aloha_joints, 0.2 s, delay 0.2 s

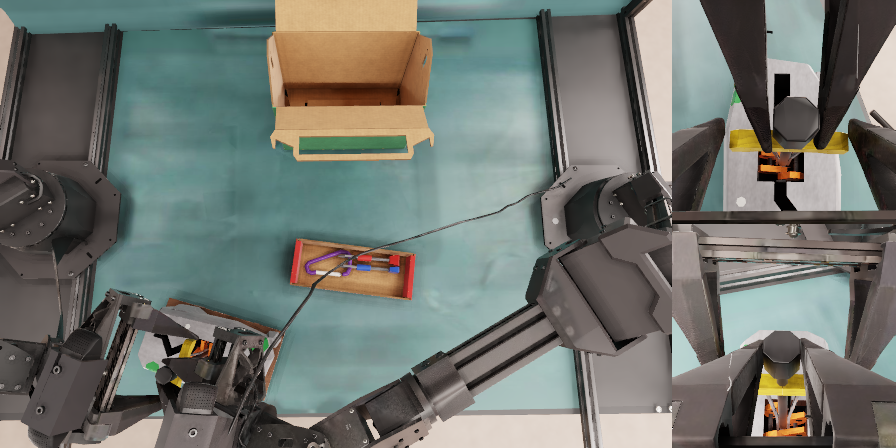R joints 29 45 -42 -56 49 67, -222 190 206, 25 86 -45, 97 -26 4, 18. L joints -55 -21 46 53 37 -76, -217 195 179, -20 -72 -67, -97 26 0, 68. Camera -137 12 681, 19 -2 -98, 0 -100 2
[-0.964, -0.364, 0.807, 0.922, 0.649, -1.319, 0.98, 0.512, 0.792, -0.737, -0.976, 0.857, 1.165, 0.26]

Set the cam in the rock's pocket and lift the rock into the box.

[-1.071, -0.497, 0.779, 0.820, 0.820, -1.237, 1.00, 0.512, 0.779, -0.739, -0.991, 0.849, 1.169, 0.00]
